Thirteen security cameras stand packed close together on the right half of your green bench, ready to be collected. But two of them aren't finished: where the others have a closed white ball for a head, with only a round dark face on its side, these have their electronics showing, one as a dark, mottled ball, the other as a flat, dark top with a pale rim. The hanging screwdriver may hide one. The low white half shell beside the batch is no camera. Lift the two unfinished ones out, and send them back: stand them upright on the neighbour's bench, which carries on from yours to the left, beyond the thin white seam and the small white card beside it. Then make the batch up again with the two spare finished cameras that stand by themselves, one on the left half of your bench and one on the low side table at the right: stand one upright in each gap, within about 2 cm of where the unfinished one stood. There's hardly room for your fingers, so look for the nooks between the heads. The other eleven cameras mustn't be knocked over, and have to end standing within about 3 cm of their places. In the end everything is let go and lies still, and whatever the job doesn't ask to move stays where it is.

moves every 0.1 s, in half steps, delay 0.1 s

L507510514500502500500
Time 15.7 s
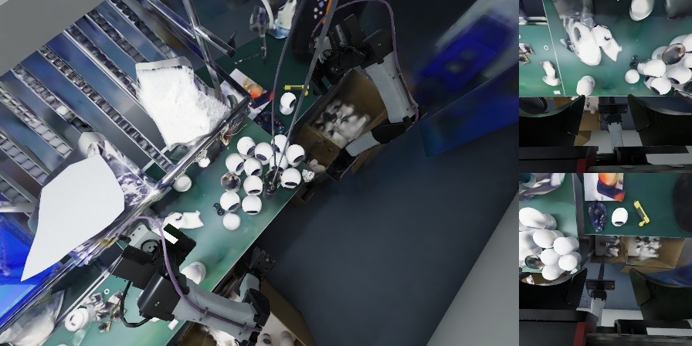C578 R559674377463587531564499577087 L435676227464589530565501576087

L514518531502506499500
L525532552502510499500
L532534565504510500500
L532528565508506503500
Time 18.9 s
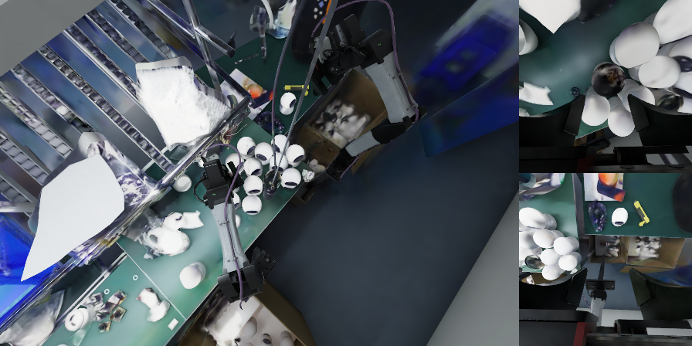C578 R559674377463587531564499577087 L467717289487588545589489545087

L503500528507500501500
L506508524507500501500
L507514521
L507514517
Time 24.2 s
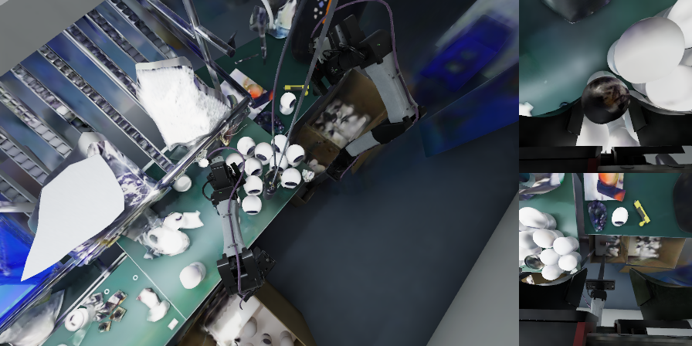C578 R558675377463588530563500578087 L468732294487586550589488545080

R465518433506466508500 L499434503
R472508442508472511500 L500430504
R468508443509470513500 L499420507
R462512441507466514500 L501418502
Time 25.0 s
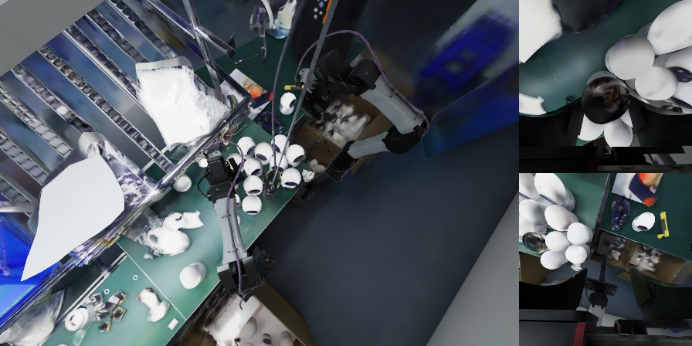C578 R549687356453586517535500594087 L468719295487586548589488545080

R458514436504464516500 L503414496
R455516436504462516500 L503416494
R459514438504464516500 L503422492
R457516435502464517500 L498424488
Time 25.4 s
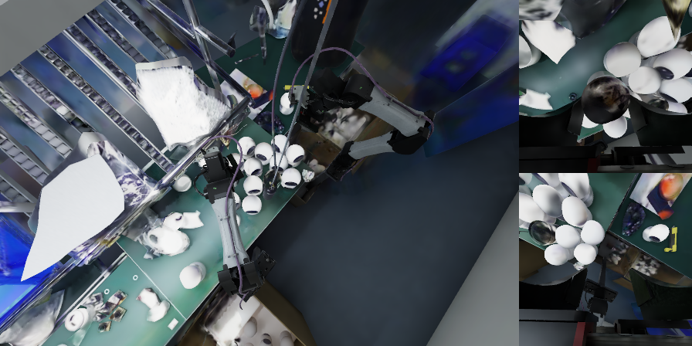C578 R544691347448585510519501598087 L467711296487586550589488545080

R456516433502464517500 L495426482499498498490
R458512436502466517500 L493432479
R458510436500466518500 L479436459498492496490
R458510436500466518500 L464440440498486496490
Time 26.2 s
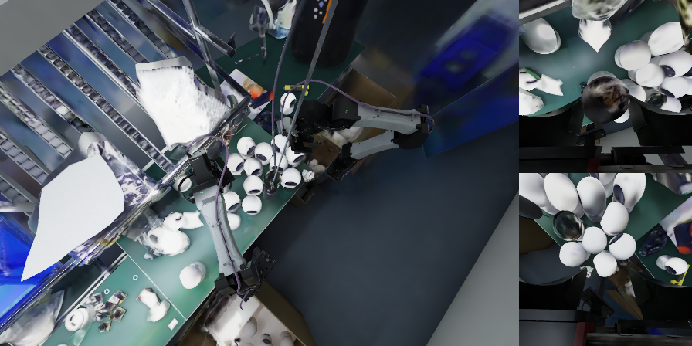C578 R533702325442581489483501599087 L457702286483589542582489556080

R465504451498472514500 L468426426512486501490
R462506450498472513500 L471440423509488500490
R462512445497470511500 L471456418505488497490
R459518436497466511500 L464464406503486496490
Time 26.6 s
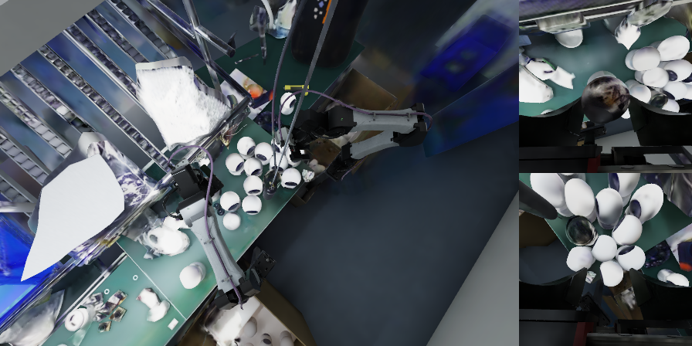C578 R529704318440578481471501596087 L449696277477588542576489564080

R468514447497470511500 L477462422505490497490
R468510447495470512500 L482460423506492499490
R465506442495470512500 L482460423508492498490
R460510433495464512500 L475464414508490498490
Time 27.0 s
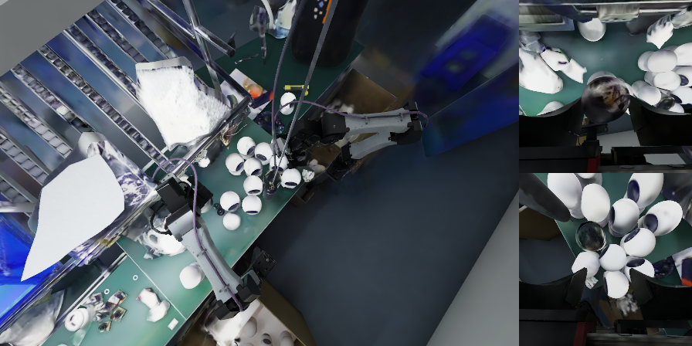C578 R525707310441576472459501591087 L441696267474588539569489572080

R468508444496470509500 L481466424506492499490
R472506451496474509500 L483468425506492499490
R473504453495476512500 L484468427508492498490
R473508449494474510500 L481472417508490498490
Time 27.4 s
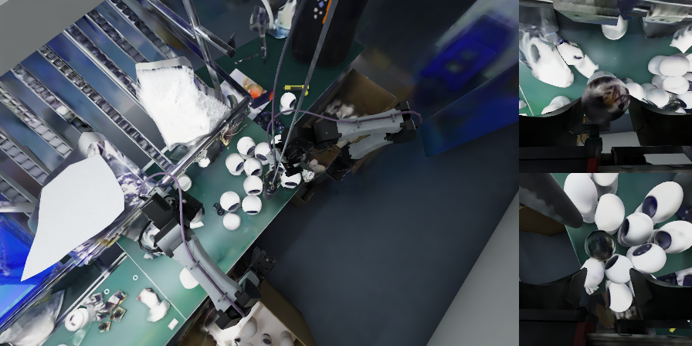C578 R522709304444575466449502586087 L434696257471589536562489578080

R478508458496476509500 L487470428507492501490
R483514468497482506500 L489470431507494501490
R488518477497486506500 L487470432509494500490
R492522480497488506500 L482474423509492500490
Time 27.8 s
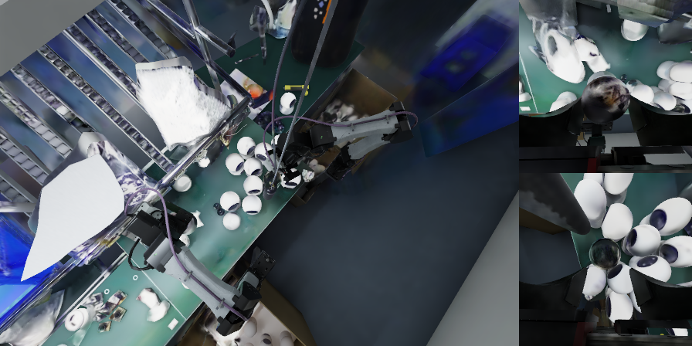C578 R519711299445574460443501582087 L427697247468589532554489583080

R493518483497490504500 L490474433507494501490
R493508483497490504500 L492474437508494503490
R492500484497492506500 L490472438509494504490
R494498485497492504500 L483474430511492503490
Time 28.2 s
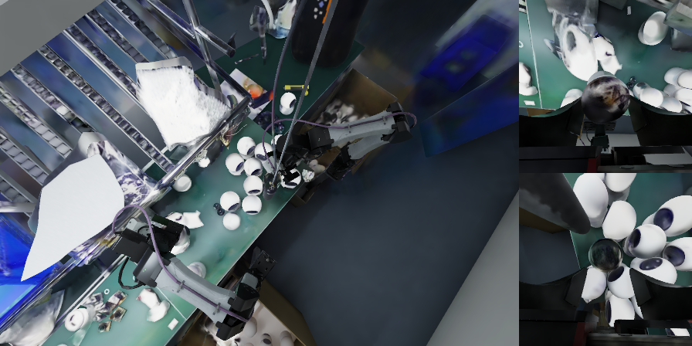C578 R519714299445573460442501581087 L420698235467590529546489588080

R495498487497492504500 L486472439509494504490
R497498486497492504500 L484474443510494506490
R496498488497494504500 L480476445510494506490
R498498492 L472480438510492506490
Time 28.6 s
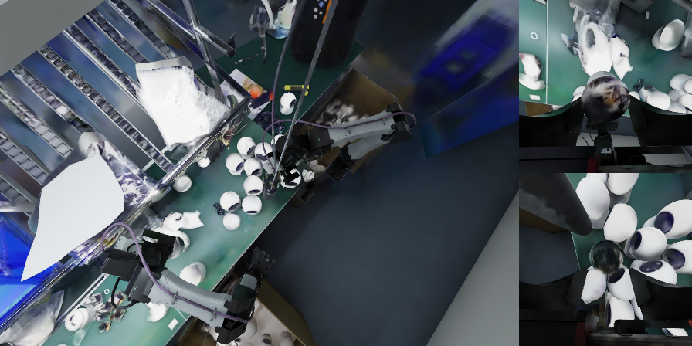C578 R518714297445572458440501580087 L415699225464590526538489592080

L475482448507494505490
L469486451507494505490
L462488450508494507490
L452486439509490509490
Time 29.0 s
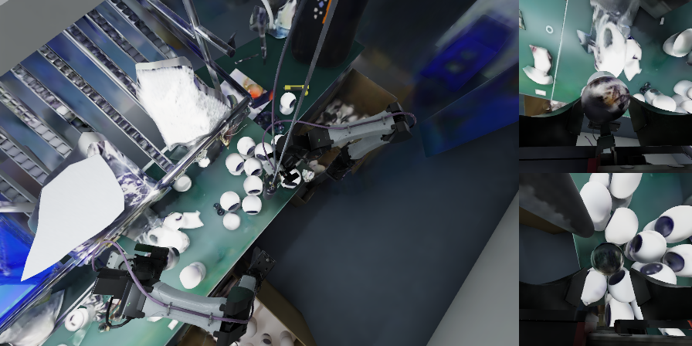C578 R518714297445571457439501579087 L411700214463590522530489595080

L456478451508492511490
L453474453509494513490
L447470451509492513490
L439470440508490516490
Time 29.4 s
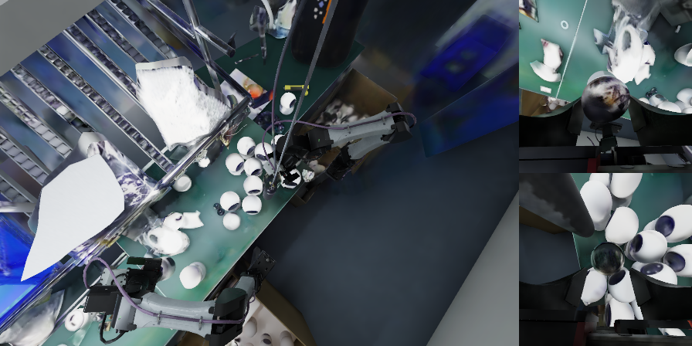C578 R518714297445572457439501579087 L406703204463591519521488597080

L449470450507492514490
L452472451506492515490
L451472449506492515490
L441474436506488515490
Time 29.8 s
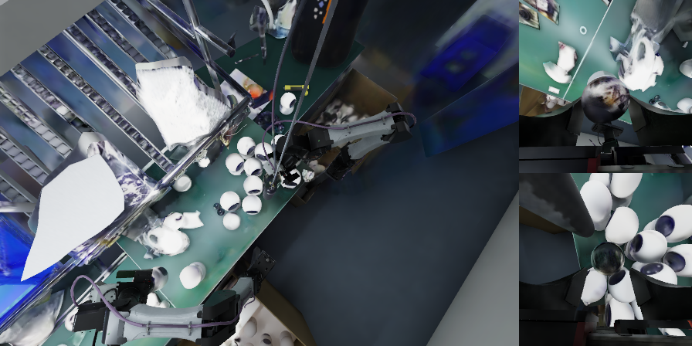C578 R518714297445572457439501579087 L398705194461591515512488599080

L451472445506492515490
L449474446506492515490
L449474446506490515490
L441474434504488516490
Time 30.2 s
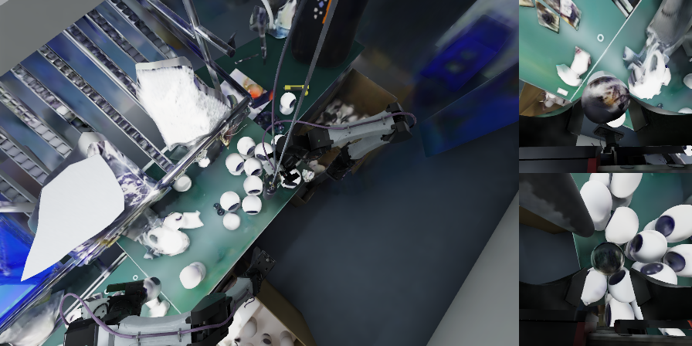C578 R518714297445572457439501579087 L392707184459590512503489599080

L452474446504490516490
L452476444504488516490
L450474440503488514490
L440476428504484516490
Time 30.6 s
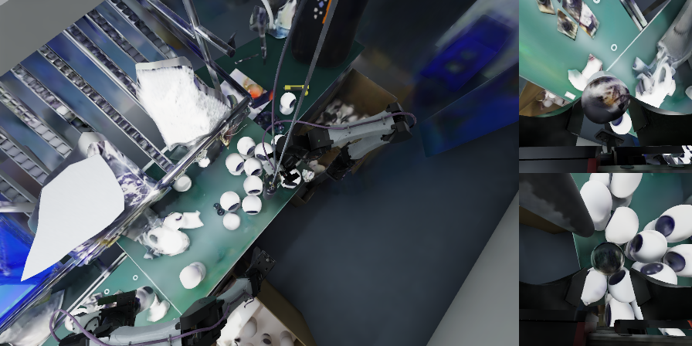C578 R518714297445572457439501579087 L386709176457590509496489599080

L452476439503486514490
L459482440504486512490
L457482439502484512490
L448484428500482513490
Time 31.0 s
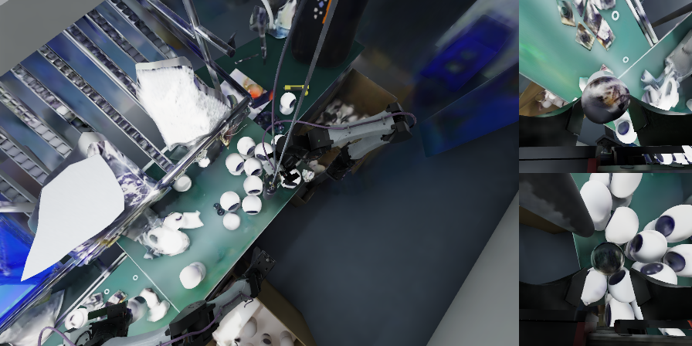C578 R518714297445572457439501579087 L377712165454589505488489599080

L463484438501484511490
L465494437500482509490
L466500439500482509490
L464500440498484510490
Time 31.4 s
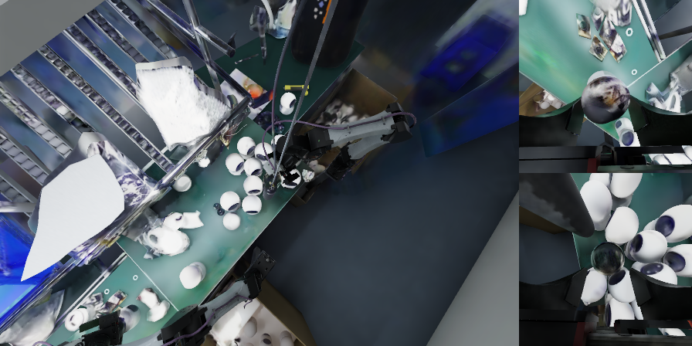C578 R518714297445572457439501579087 L372716157453588502481488598080

L474510450498486510490
L483510464498490510490
L485506476498494513490
L490504481498496510490
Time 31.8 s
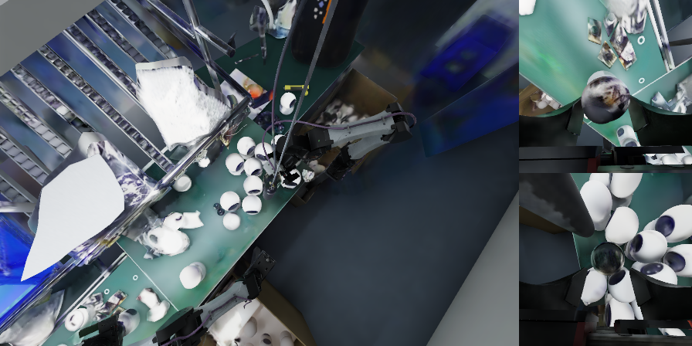C578 R518714297445572457439501579087 L369723152454589499476488596080

L491496482499496512490
L488486481498496513490
L491486482498496513490
L492482484498498513490
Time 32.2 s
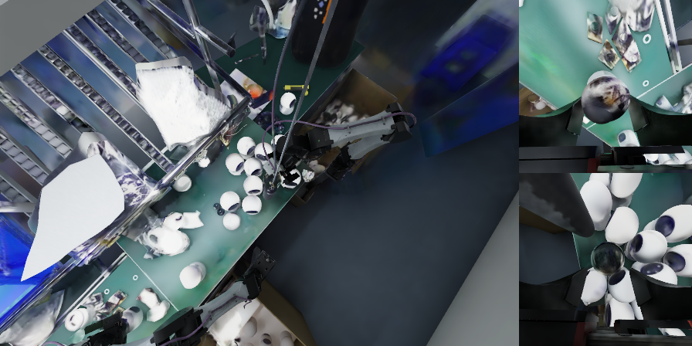C578 R518714297445572457439501579087 L369728152454589499475488596080

L492480484498498513490
L492476484498498513490
L492470484498498513490
L493464483498498513490
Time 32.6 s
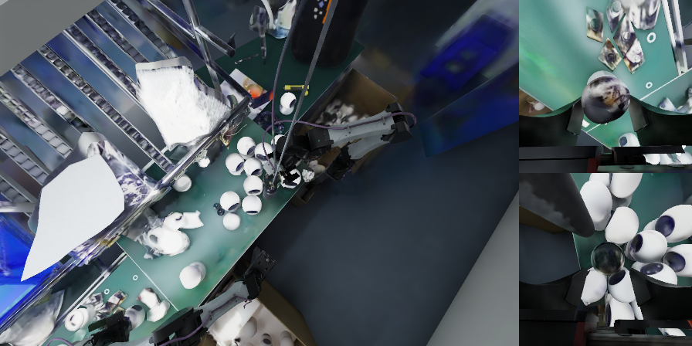C578 R518714297445572457439501579087 L369731152454589499475488596080

L493464483498498513490
L493464483498498513490
L493464483498498513490
L493464483498498513490
L493464483498498513490
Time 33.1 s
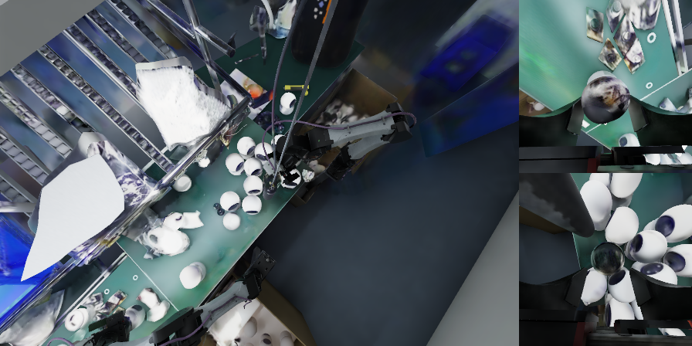C578 R518714297445572457439501579087 L369731152454589499475488596080

L493464486497498511490
L496464493497500508490
L497468504498502505490
L497474508
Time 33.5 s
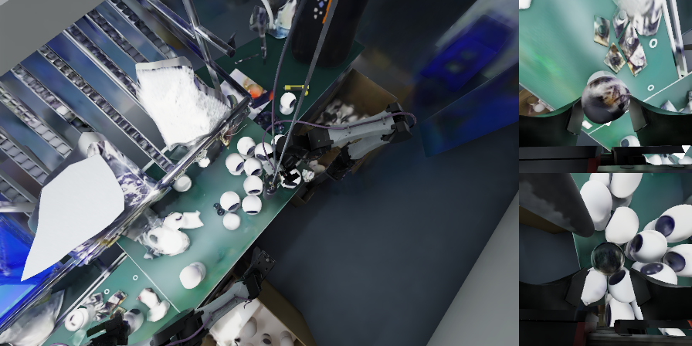C578 R518714297445572457439501579087 L368729148451587497474488596080

L498484510
L498494510
L499498507
L500498504
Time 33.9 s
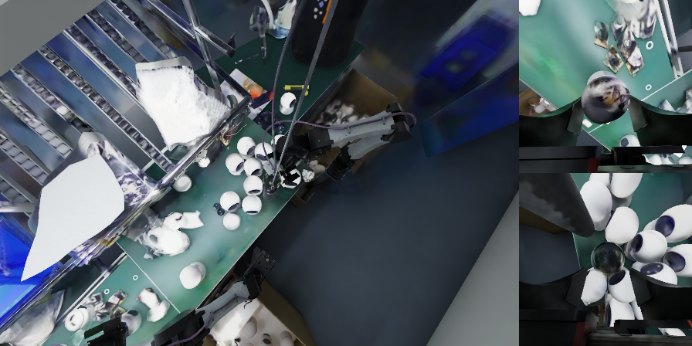C578 R518714297445572457439501579087 L368727148449586497474489596080

hold
hold
L504504503
L505506504
L504508503
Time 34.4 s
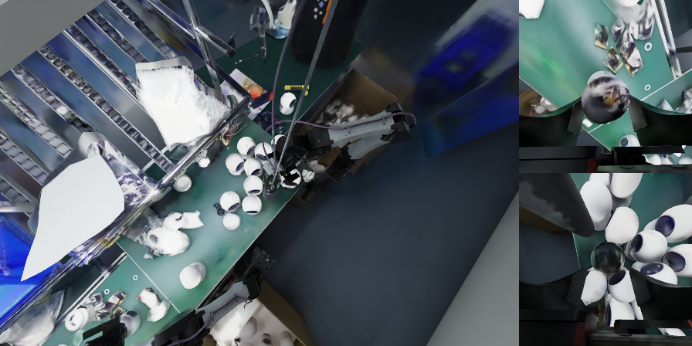C578 R518714297445572457439501579087 L368726148449586496474489596080

L502506504
L499506503
L498506501
L498504501
L498504501
L498506501
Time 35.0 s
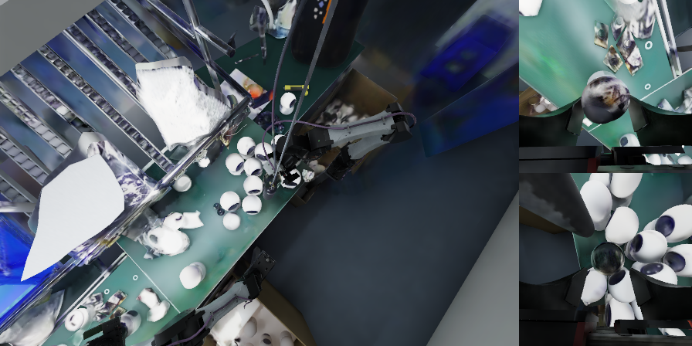C578 R518714297445572457439501579087 L368726148449586497474489596080

L501508502
L501508502
R503504501 L501508502
R505510502 L501508502
R506510503 L501508502
R501510502 L501508502
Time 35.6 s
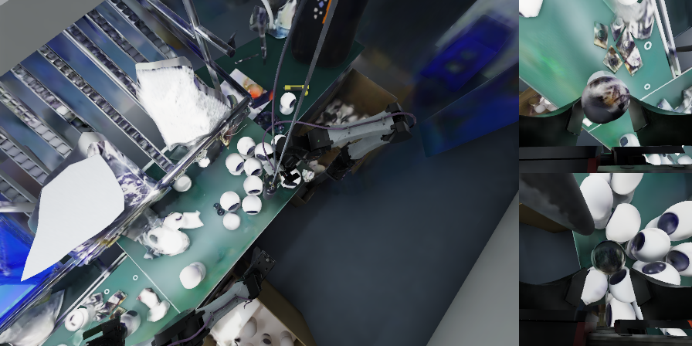C578 R520717297447573457439502579087 L368726149449586497474488596080

R496504500 L501508502
R491502500499500507500 L500508500
R488500499499500507500 L500506500
R487500500500500509500 L500506500
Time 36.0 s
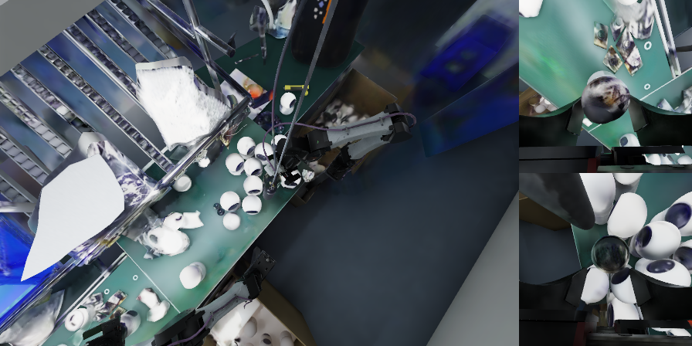C578 R521719297448574457439503579087 L368726149449586497474488596080

R487502500499500507500 L501506502
R488506499499500507500 L500506500
R487506500499500507500 L500506500
R487506500499500507500 L500506500
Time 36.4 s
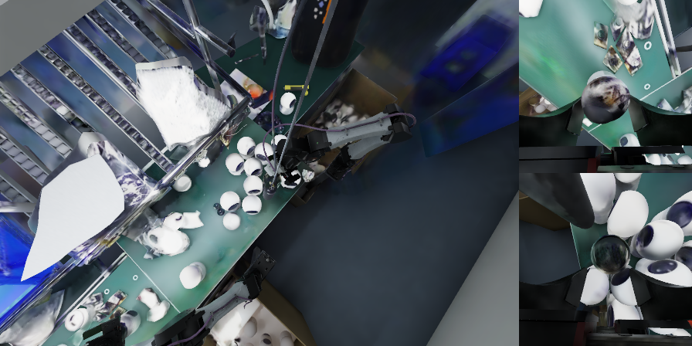C578 R521720297448574457439503579087 L368726149449586497474488596080

R486508498499500507500 L500506500
R486512496 L500506500
R486512496 L500506500
R486512494 L500506500
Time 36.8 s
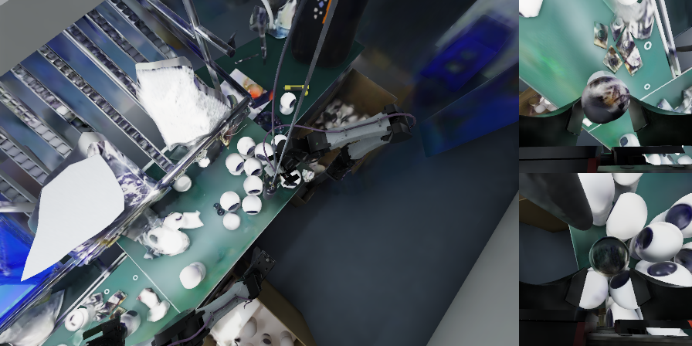C578 R520722297446572457439502579087 L368726149449586497474488596080

R486514494 L500506500
R486512494
R486512494
R486514494
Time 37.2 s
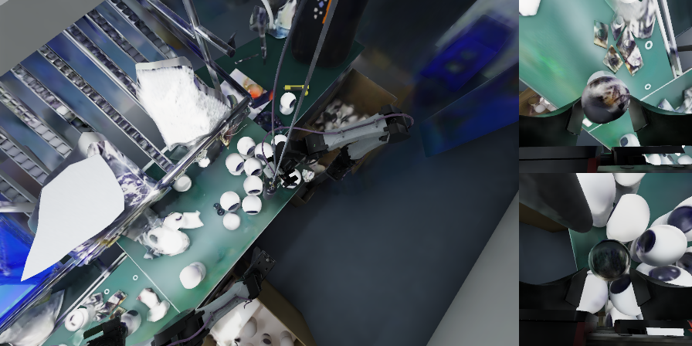C578 R518723296446572456438501578087 L368727149450586497474488596080

R486512494
R486512494 L500504500
R483514493 L500508500
R486512494 L500510500
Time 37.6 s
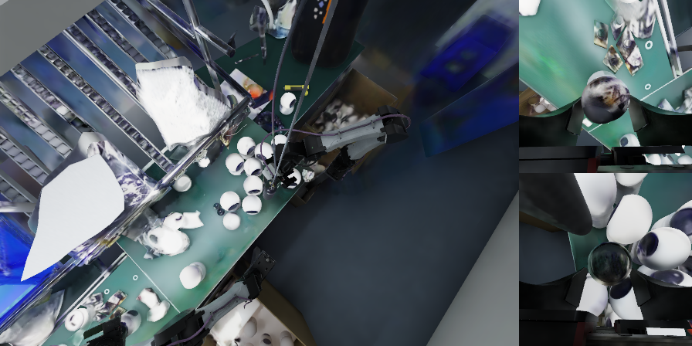C578 R517725295446572456437501578087 L368727149450586497474488596080

R485512492 L500516500
R485512492 L500520500
R486512494 L497516499
R488508495 L495514498
